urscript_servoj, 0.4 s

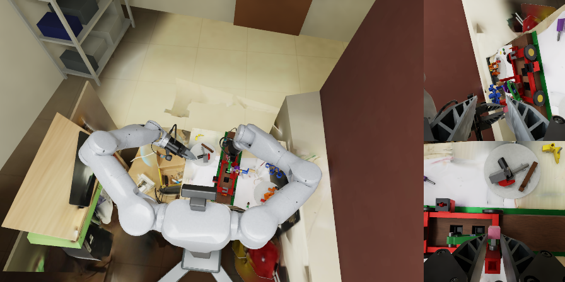R joints -6 -44 -9 -95 32 45 53, 421 -102 153, 3 26 -97, 100 -9 1, 14. L joints -22 -46 60 -91 57 -40 57, 347 70 237, -27 -87 -41, 23 36 -90, 35. Camera -155 -47 1355, 48 3 -88, 10 -99 2
servoj([-0.1082, -0.7679, -0.1496, -1.6533, 0.5590, 0.7872, 0.9238]) # right
rq_move(213) # right
servoj([-0.3839, -0.8009, 1.0553, -1.5797, 0.9877, -0.6968, 0.9894]) # left
rq_move(146) # left

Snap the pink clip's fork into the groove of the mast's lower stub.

servoj([-0.0879, -0.7746, -0.2029, -1.6451, 0.6023, 0.7662, 0.8856]) # right
rq_move(255) # right
servoj([-0.3845, -0.8034, 1.0567, -1.5792, 0.9864, -0.6951, 0.9899]) # left
rq_move(144) # left
